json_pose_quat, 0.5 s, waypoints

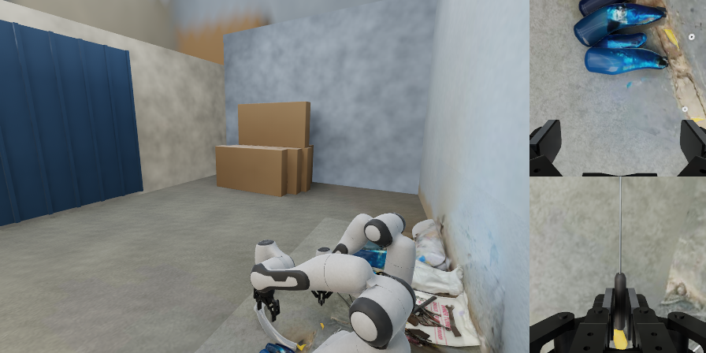R 397 -251 95, 0 -1 -100, -73 -68 1, 9. L 330 230 314, -1 0 -100, -100 1 1, 85. Camera -385 840 1116, 75 -63 -21, -64 -76 0
{"right": {"position": [0.397, -0.251, 0.095], "rotation": [0.005, 0.918, -0.397, 0.003], "gripper": 0.009}, "left": {"position": [0.330, 0.230, 0.314], "rotation": [0.004, 0.705, -0.709, -0.006], "gripper": 0.085}}

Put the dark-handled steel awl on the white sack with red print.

{"right": {"position": [0.375, -0.445, 0.106], "rotation": [-0.004, 0.891, -0.455, -0.002], "gripper": 0.000}}
